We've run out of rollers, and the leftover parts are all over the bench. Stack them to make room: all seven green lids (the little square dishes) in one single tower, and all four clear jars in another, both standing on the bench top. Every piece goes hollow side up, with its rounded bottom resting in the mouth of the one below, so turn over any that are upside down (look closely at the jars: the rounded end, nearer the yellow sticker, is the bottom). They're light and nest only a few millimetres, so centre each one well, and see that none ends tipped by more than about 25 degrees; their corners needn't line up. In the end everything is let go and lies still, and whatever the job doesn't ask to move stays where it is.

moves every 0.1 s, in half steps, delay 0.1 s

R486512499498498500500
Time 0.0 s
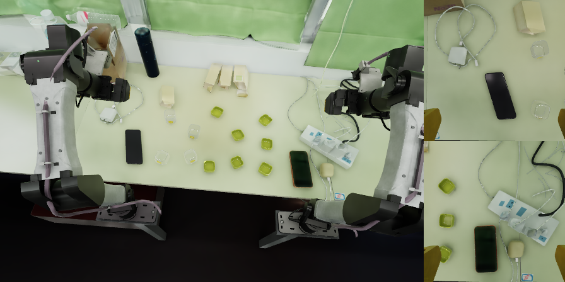C562 R599642353506588548600497493094 L426638366505585553600498494094

R472524495496496498500
R452534493492492498500
R439534487494492496500
R437532485496494496500
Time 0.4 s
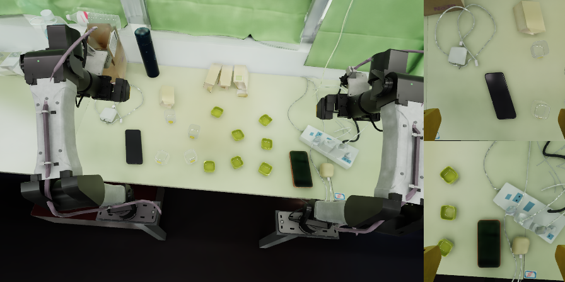C562 R594648353503591542600497499094 L426638366505585553600498494094

R439534485496496496500
R439534487494496496500
R437536487494496496500
R460520492
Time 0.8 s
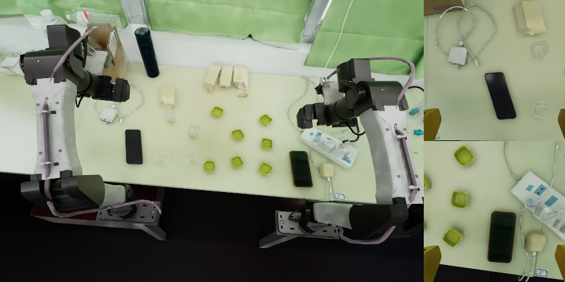C562 R582656350502594535600495508094 L426638366505585553600498494094

R460522492498502498495
R452528493496500498495
R437540489494496498500
R458528494
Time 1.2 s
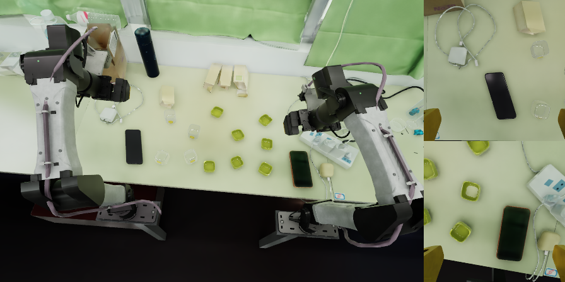C562 R573662348501595531599494514090 L426638366505585553600498494094

R458532496494500498492
R450538497492498496492
R436550493488494497500
R456536496492498498500
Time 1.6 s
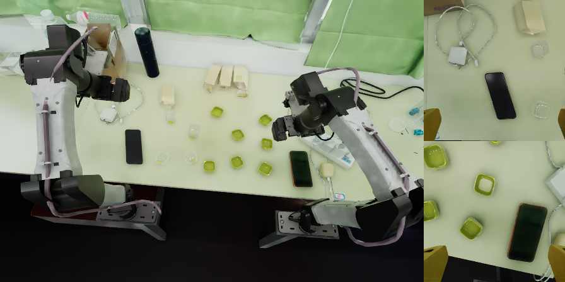C562 R565668346501597526598493519083 L426638366505585553600498494094

R456534496494500498492
R448536497494498498492
R434550493490494499500
R456538494492498498500
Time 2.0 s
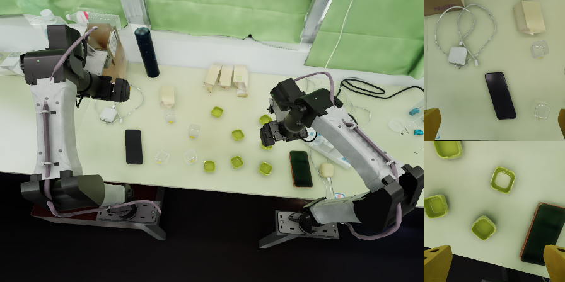C562 R556674345502598521597493525075 L426638366505585553600498494094

R456538492492498498494
R446540493492496500494
R431554490488492499500
R451540491490496499500
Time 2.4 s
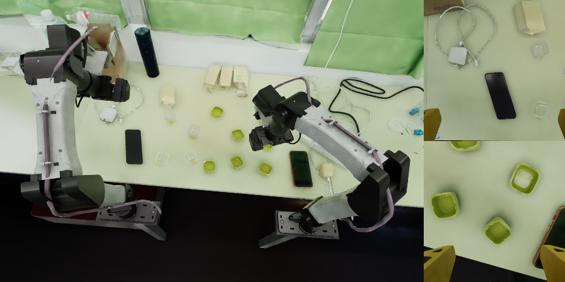C562 R548681344503599516595492530070 L426638366505585553600498494094

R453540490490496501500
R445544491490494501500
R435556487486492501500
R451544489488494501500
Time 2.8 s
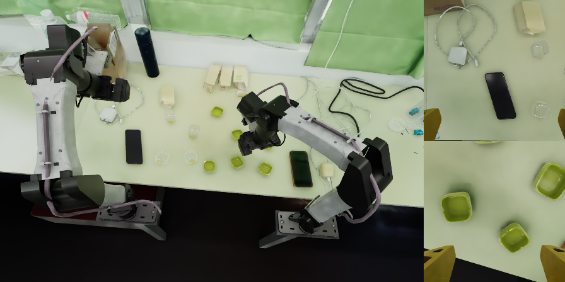C562 R541689342505599510593492535070 L426638366505585553600498494094

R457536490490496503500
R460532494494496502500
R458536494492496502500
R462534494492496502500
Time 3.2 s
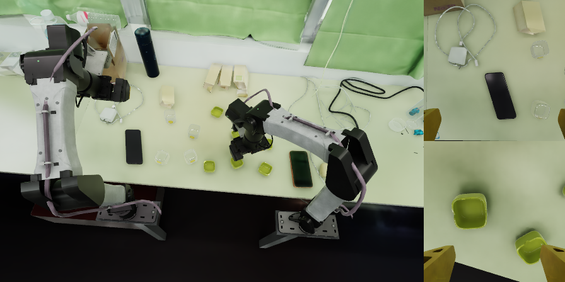C562 R535696341506600504592493539070 L426638366505585553600498494094

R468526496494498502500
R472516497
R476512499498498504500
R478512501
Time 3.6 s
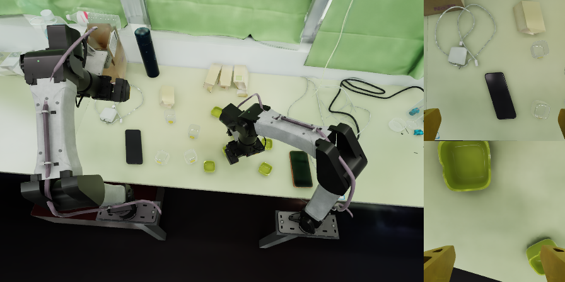C562 R532701340507600501591493541070 L426638366505585553600498494094

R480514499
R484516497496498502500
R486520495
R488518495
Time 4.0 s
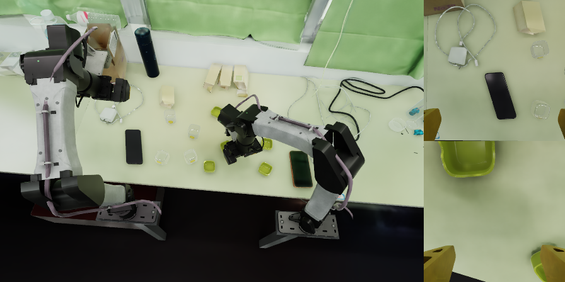C562 R531702341506600501591494542070 L426638366505585553600498494094

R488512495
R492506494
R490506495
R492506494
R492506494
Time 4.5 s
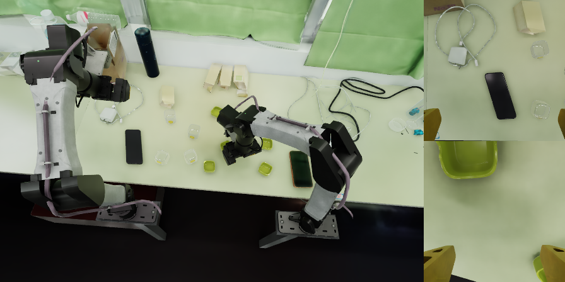C562 R530704341506600500591494542070 L426638366505585553600498494094

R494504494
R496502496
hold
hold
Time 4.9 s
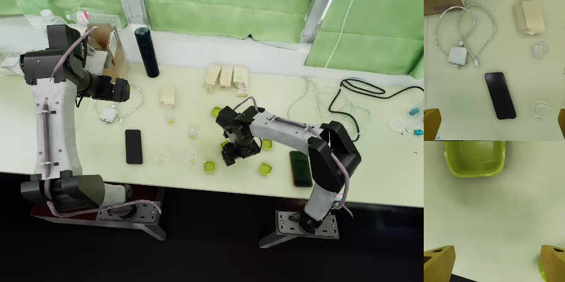C562 R530704340506600500590495543070 L426638366505585553600498494094

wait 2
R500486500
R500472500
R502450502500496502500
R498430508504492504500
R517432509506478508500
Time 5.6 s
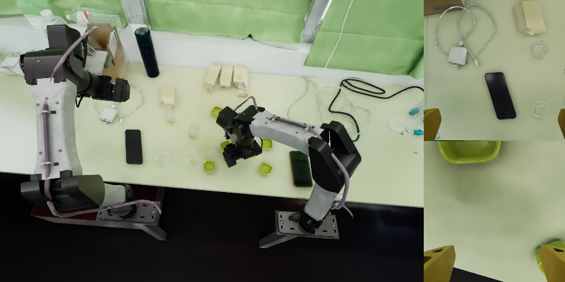C562 R531703338509600496590494543070 L426638366505585553600498494094

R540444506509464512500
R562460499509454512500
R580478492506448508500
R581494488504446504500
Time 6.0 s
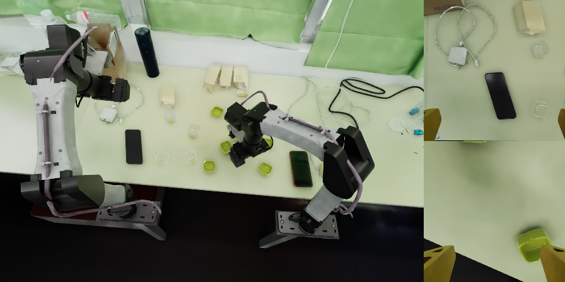C562 R538697337507600498584496555070 L426638366505585553600498494094

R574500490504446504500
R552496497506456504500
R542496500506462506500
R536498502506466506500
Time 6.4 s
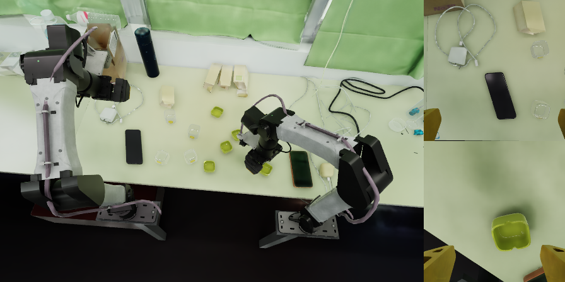C562 R549700334506600497570498571070 L426638366505585553600498494094

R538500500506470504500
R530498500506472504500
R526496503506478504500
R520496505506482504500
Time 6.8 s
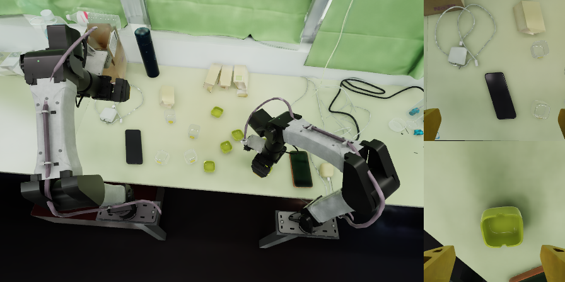C562 R554702333505600498560499580070 L426638366505585553600498494094

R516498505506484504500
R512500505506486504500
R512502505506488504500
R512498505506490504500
